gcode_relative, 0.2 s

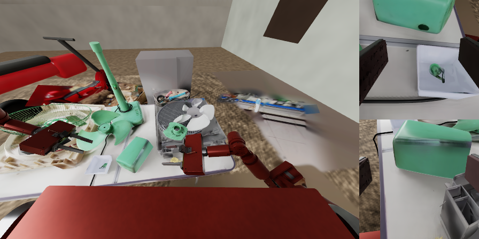R 316 61 153, 9 92 -38, 100 -10 0, 76. L 364 485 142, -7 -83 -56, -97 -7 22, 60. Base. Head 0 46. Camera 111 2 609, 69 0 -72, 1 -100 0

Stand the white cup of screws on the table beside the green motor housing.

T1 G91 G1 X0.0 Y0.0 Z0.0 A0.0 B0.0 C0.0 S75.9
T2 G91 G1 X1.8 Y1.4 Z3.8 A-0.1 B-0.5 C0.1 S60.1
